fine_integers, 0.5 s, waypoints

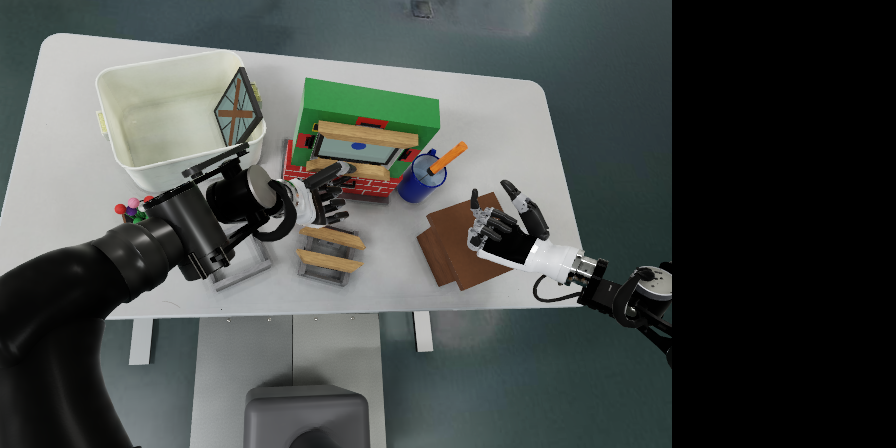R 448 -184 224, 95 26 19, 9 35 -93, 47, tips -66 115 177, -73 180 192, -67 123 143, -86 121 132, -107 126 124. L 497 22 135, 67 -74 1, 3 1 -100, 27, tips 31 114 191, 33 177 200, 40 128 150, 61 130 141, 82 136 135. Camera 195 170 748, 31 -19 -93, 0 -98 20
44824,-18379,22399,-9820,10353,-8222,4660,-6628,11506,17682,-7333,17997,19159,-6651,12289,14313,-8639,12119,13244,-10722,12577,12387,49722,2154,13470,-6642,17790,-17855,2740,3098,11364,19063,3318,17731,20011,3978,12835,14981,6053,13015,14079,8150,13555,13464

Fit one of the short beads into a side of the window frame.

44805,-18382,22397,-9804,10346,-8199,5117,-6608,11569,17668,-7333,17925,19167,-6651,12289,14313,-8639,12119,13244,-10722,12577,12387,48269,2283,13547,-6678,17842,-17923,3664,3098,11364,19063,3309,17857,20014,3978,12835,14981,6053,13015,14079,8150,13555,13464
